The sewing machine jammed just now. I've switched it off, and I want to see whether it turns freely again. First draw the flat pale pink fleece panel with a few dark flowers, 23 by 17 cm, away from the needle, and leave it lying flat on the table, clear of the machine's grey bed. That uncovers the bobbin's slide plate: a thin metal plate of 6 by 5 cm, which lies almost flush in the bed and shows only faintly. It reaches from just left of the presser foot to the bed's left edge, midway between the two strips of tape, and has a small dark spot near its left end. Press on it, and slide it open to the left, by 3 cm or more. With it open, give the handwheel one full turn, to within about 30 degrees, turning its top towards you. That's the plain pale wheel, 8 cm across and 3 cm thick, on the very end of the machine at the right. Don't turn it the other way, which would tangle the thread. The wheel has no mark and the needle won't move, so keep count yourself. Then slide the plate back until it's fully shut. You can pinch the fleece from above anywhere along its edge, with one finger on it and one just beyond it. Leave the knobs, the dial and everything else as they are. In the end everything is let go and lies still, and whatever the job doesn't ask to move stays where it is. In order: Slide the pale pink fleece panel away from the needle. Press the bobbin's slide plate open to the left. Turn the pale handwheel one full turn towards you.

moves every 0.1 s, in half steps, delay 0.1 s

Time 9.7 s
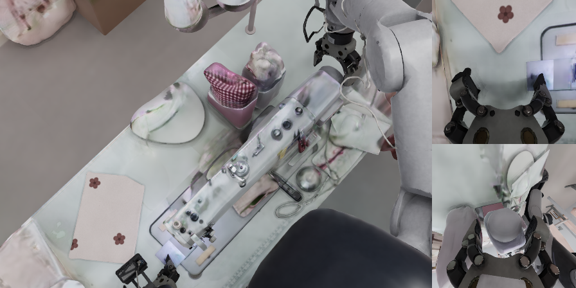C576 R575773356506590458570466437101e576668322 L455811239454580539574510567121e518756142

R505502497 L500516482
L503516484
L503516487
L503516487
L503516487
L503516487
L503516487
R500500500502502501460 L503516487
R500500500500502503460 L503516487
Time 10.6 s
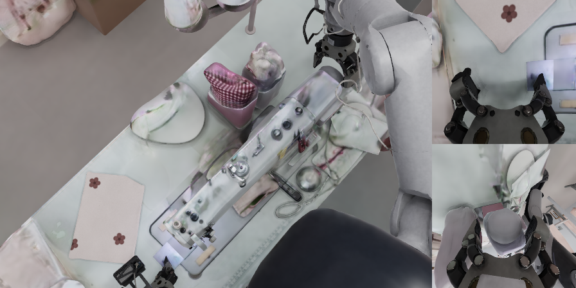C576 R575773356507590458570465437087e573668321 L454811239454580539574510567121e517756142

R502500501500500503473 L503516487
R500500503502500501481e483504496 L503516487
R499500504508500506481e485488490 L503516487
R499500504512498510481 L503516487
R498500506520500520490 L503516487
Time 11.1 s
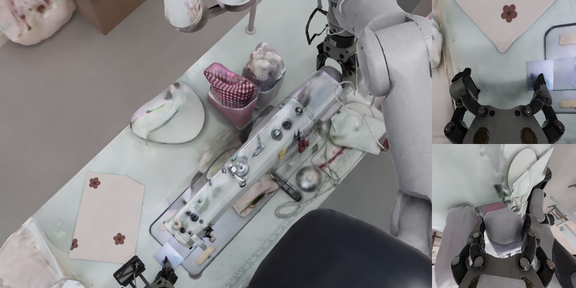C576 R575773355502592461571471436080e574665320 L454811239454580539574510567121e517756142

R498500506528500526490 L503516487
R496498507531500529490 L503516487
R496498507529500528490 L503516487
R498498506528500529490 L503516487
R498498506528500529490 L503516487
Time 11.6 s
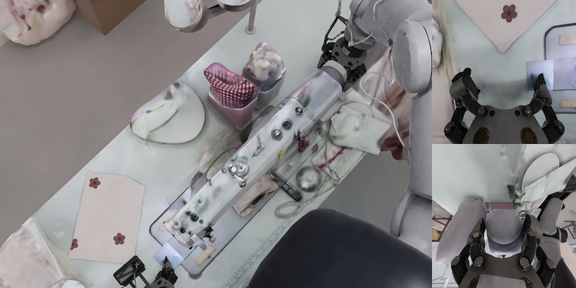C576 R575774356479596484575505434080e584654316 L454811239454580539574510567121e517756142

R498496506529502528490 L503516487
R498496506528502526490e567482486 L503516487
R498496506525502526490e566490491 L503516487
R498496506523502525490 L503516487
R499496504523502522490 L503516487
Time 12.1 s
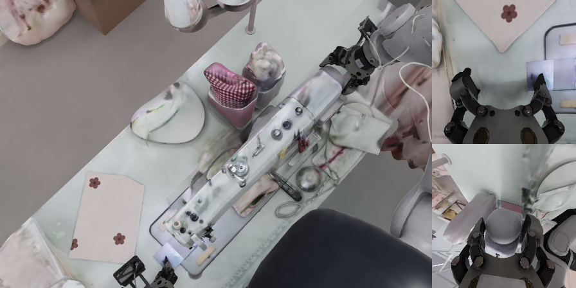C576 R574774357456590506570538439080e598650313 L454811239454580539574510567121e517756142

R499496504523502522490 L503516487
R499496504520502523490 L503516487
R499496504520502523490 L503516487
R499496504522502521490 L503516487
R499496504522502521490 L503516487
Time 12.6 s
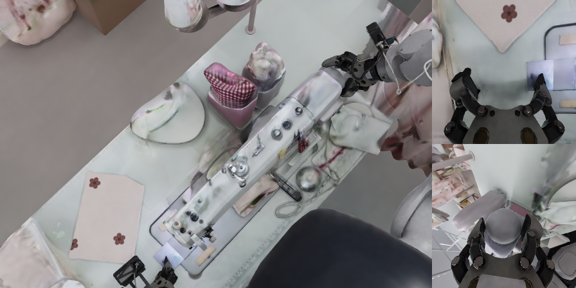C576 R573774358440577522559562449080e608653313 L454811239454580539574510567121e517756142

R500496503520502523490 L503516487
R500496503520502523490 L503516487
R500496503520502523490 L503516487
R500498503520502523490e555538500 L503516487
R500498503520502523490e562544498 L503516487
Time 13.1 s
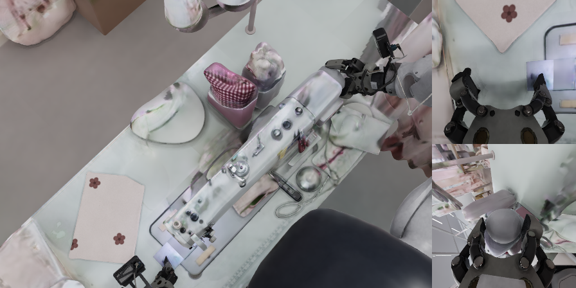C576 R573773358426558535545581462080e618660314 L454811239454580539574510567121e517756142

R499498504520502523490 L503516487
R500498506520502523490 L503516487
R502498504520502523490 L503516487
R502498504517502517490e564550481 L503516487
R502498504512502513490 L503516487
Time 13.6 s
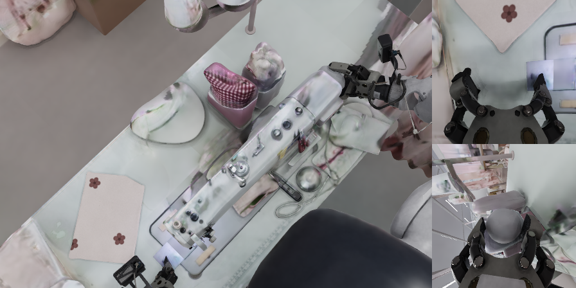C576 R572772358417536543529593478080e629671314 L454811239454580539574510567121e517756142

R502498504506502508490 L503516487
R502500504 L503516487
L503516487
L503516487
L503516487
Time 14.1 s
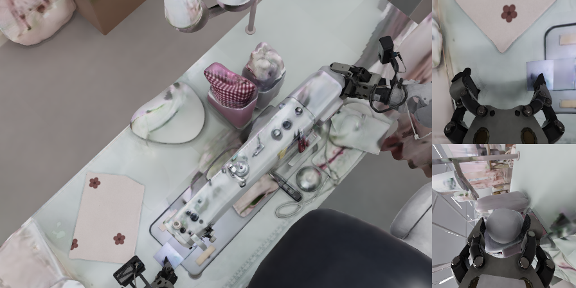C576 R572772358416532544526595480080e635675312 L454811239454580539574510567121e517756142

L503516487
L503516487
L503516487
L503516487
R500500503500502500521 L503516487
R500500503500502500521 L503516487
R499496502492500494516 L503516487
R497492503488498487500e508468481 L503516487
R493486505481498479500e504448474 L503516487
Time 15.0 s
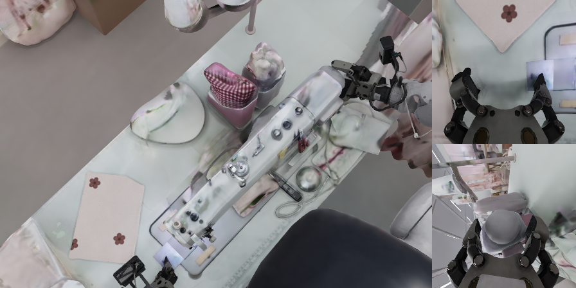C576 R573773359419540543531591475099e634671311 L454811239454580539574510567121e517756142

R489484507475500474500 L503516487
R492488503467498464500 L503516487
R496496502460496458500 L503516487
R496496502458496456500 L503516487
R496496502460496455500 L503516487
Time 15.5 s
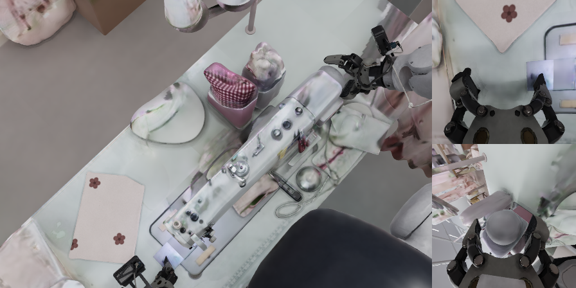C576 R574774358440577522558561446100e627659308 L454811239454580539574510567121e517756142

R497498500458496454500 L503516487
R499500502458496454500 L503516487
R499502502458498454500 L503516487
R500504500458498454500 L503516487
R501506498458496454500 L503516487
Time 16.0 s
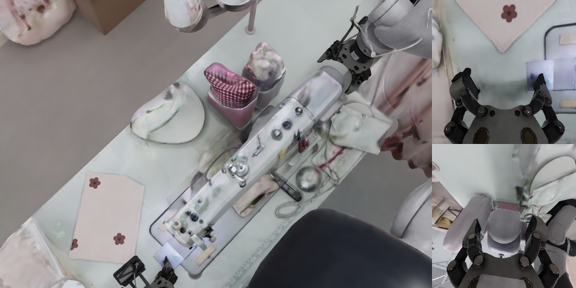C576 R575773357474596488573512432100e611657314 L454811239454580539574510567121e517756142

R505508497457496452500 L503516487
R503508497466496460500e369550533 L503516487
R501508498475496471500e387546519 L503516487
R508506499487496481500 L503516487
R507506501499498492500 L503516487
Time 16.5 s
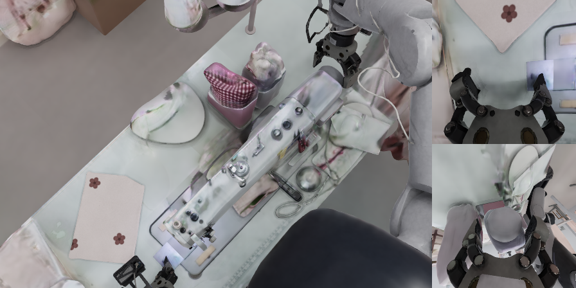C576 R575773356505590457570467437100e585666323 L454811239454580539574510567121e517756142

R504502498 L503516487
L503516487
L503516487
L503516487
L503516487
L503516487
R498500499500500500461 L503516487
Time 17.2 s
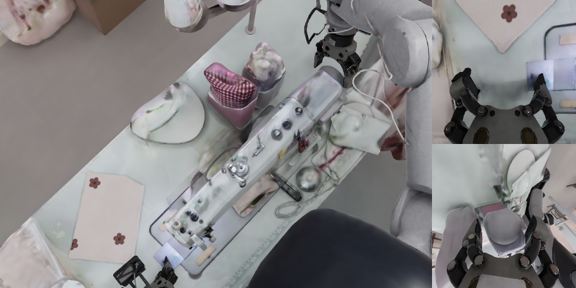C576 R576773356506590458570466437100e583667323 L454811239454580539574510567121e517756142

R497500500500498503461 L503516487
R497500500500498503474 L503516487
R499500502502500501482e464498493 L503516487
R499500502506500508482e466486487 L503516487
R499500502512498510482 L503516487
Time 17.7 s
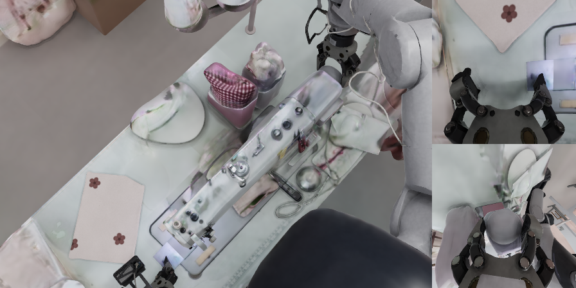C576 R576773356503591459571469436079e582665322 L454811239454580539574510567121e517756142

R497500503520500520490 L503516487
R495500503525500526490 L503516487
R495498503528500529490 L503516487
R495498503528500529490 L503516487
R495498503527500531490 L503516487
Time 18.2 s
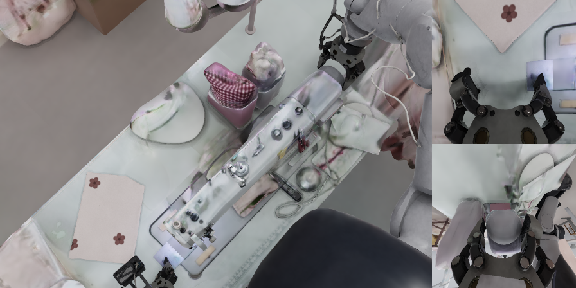C576 R575774356484597480575499433079e591655317 L454811239454580539574510567121e517756142

R495498503527500531490 L503516487
R496498502528502529490 L503516487
R496498502526502528490 L503516487
R496498502525502526490 L503516487
R497498503523502525490 L503516487
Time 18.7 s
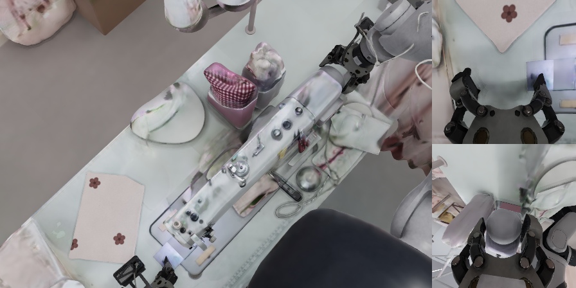C576 R574774357460592503571533438079e605651312 L454811239454580539574510567121e517756142

R497498503522502524490 L503516487
R497498503520500523490 L503516487
R499498502520500523490 L503516487
R499498502520502523490 L503516487
R499498502520502523490 L503516487
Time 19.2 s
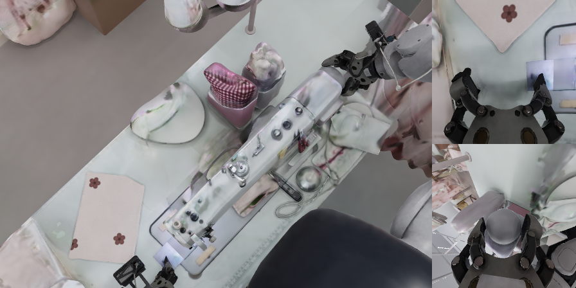C576 R573773358442579520562558447079e615653311 L454811239454580539574510567121e517756142

R499498502520502523490 L503516487
R499498502520502523490 L503516487
R499498502519502521490 L503516487
R499498502519500521490 L503516487
R499498502520500523490 L503516487
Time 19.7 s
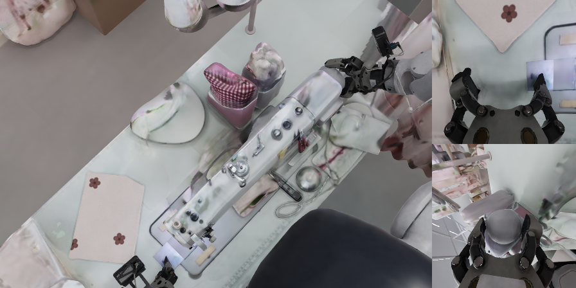C576 R573773358429562533548578460079e623660311 L454811239454580539574510567121e517756142

R499498502520500523490 L503516487
R499498502520502523490e549550498 L503516487
R499498502520502523490e553556493 L503516487
R499498502519500524490 L503516487
R499500502516500519490 L505516485
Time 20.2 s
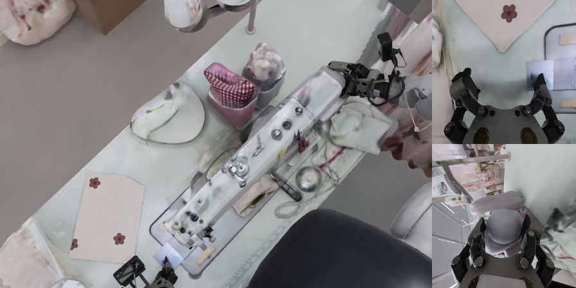C576 R573772358418539542532592476078e632670311 L454811239454580539574510567121e517756142

R499500502512502513490 L503516487
R499500502506502508490e522524493 L503516487
Re515512492 L503516487
L503516487
L503516487
